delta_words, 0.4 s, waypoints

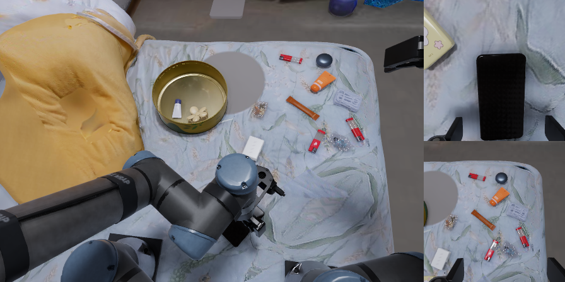R 312 329 285, 5 87 49, 100 0 -10, 88. L 31 720 107, 5 99 -11, 70 -11 -71, 87. Camera 777, -6 90 44, 100 7 0

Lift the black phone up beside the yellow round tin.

L right 3 down 58 near 9 tipaway 8 ccw 2 tipright 2 open 1
